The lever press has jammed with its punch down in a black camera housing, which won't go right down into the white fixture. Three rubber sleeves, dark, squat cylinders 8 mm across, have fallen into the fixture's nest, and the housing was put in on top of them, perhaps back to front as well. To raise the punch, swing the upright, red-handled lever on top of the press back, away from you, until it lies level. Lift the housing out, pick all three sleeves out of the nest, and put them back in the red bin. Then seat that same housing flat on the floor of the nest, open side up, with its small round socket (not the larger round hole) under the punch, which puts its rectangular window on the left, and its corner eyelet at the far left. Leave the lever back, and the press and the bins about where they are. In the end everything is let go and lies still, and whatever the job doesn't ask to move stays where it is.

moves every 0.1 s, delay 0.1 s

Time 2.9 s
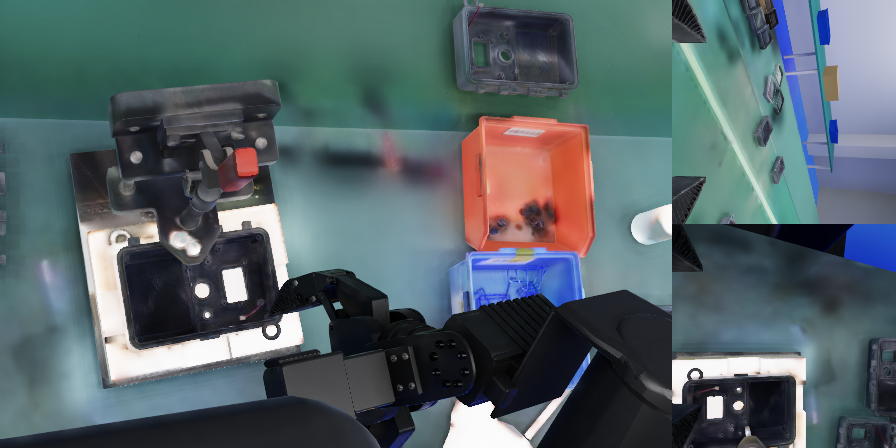C570 R542685254466594493479500598108e631596217 L479639305567521571572504431108e408637180

L581470393498544499500e457463495
L557476407498535498500e467470499
L531485439498522499500e481481500
L511495475499509500500e492493501
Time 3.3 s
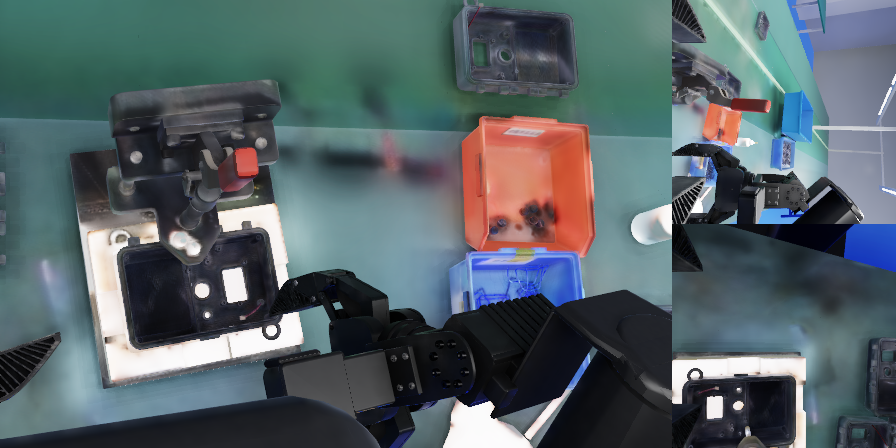C570 R542685254466594493479500598108e631596217 L501629270593520532533501405108e395626179

L502499495
hold
hold
hold
R498503502 L507501501499500500473
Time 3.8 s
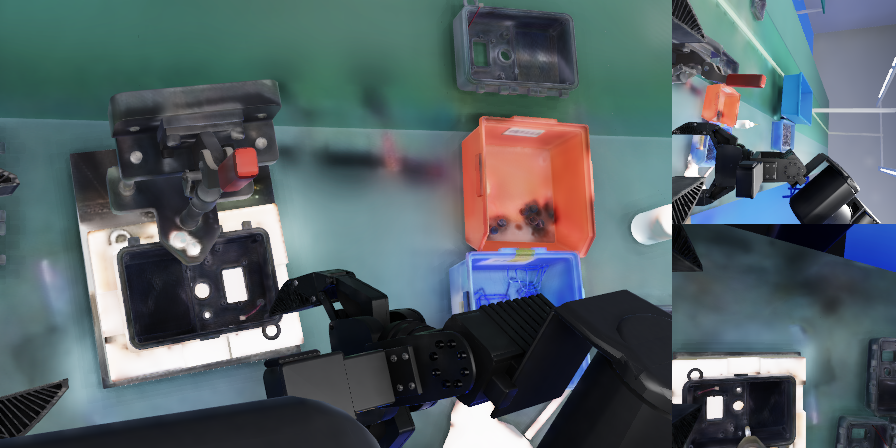C570 R542685254466594493479500598108e631596217 L503628266594521528528500404108e394625180

R497507505 L514501503499500500473
R496508507 L519498504500500500460
R495507507 L521497504501501500463
R494507507 L523497504501501499460e502515527
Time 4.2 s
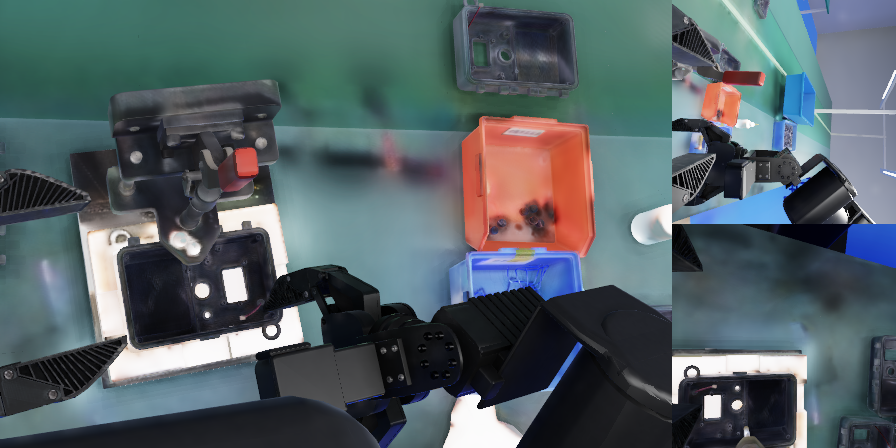C570 R540688255467594492479501598108e629601217 L509629267594522527528499404066e395630187

R494507508 L524497505501500499462e505516528
R494507507501501501500 L525499506500501500460
R494507507 L527498508501501500460
R495508506 L528498511501500500473
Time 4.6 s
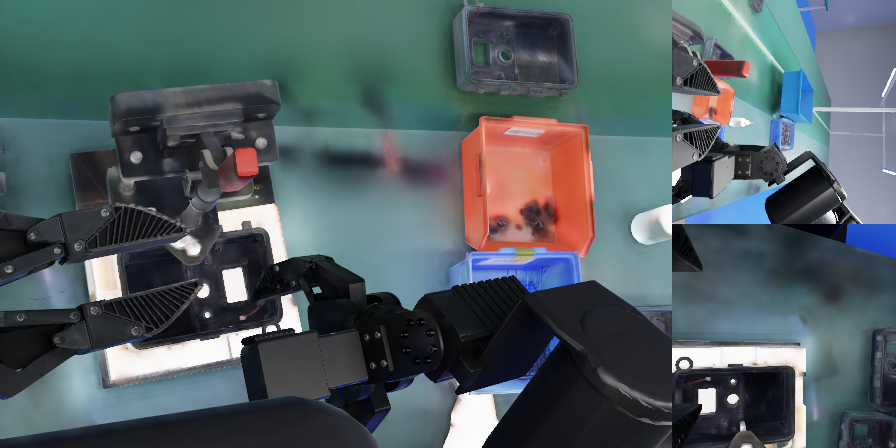C570 R539691257466594493480500598108e628606217 L518629269594521527528499404020e399636196

R494508506 L529498511500500499489
R496504504 L525497513
R498501502 L519498515e515510529
L507496523e509505529
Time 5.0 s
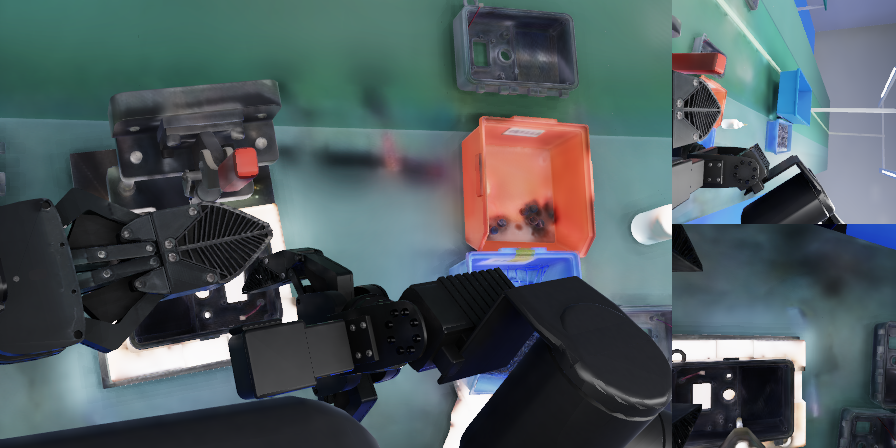C570 R537693259466594493480500598108e626609217 L529628275594521527528499404000e408644208

L499495529
L494495533
L491497537
L490502536
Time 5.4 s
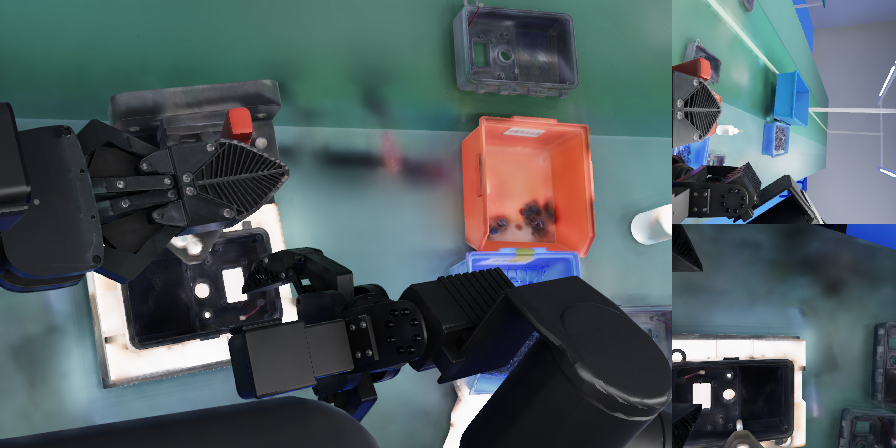C570 R537693259466594493480500598108e626609217 L528627285594521526527499404000e411645218

L490507536
L491513533
Re498504496 L491518531
Re498504496 L494522524
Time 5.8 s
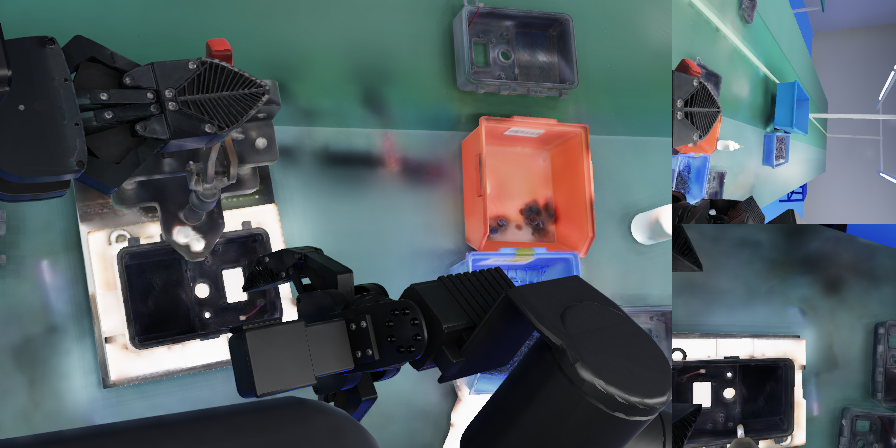C570 R537693259466594494480499598108e626610217 L526631297594520527527500404000e411644222

L495525519
L496524513
L497523509
L498519505
